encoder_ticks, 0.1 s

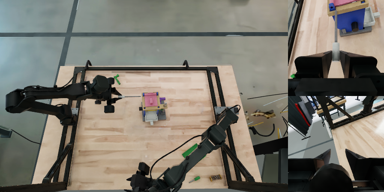R joints 40 144 130 -27 33 45, -344 95 148, 2 83 -55, 94 -20 -27, 39. L joints 18 64 37 -18 1 -158, 97 152 150, 21 -69 -70, -96 -3 -26, 14. Camera -302 28 1027, 42 -1 -91, 0 -100 1
2503,3686,3523,1741,2424,2560,39,2258,2778,2470,1849,2055,254,14

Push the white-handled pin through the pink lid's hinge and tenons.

2503,3686,3523,1741,2424,2560,39,2263,2794,2471,1875,2046,237,0
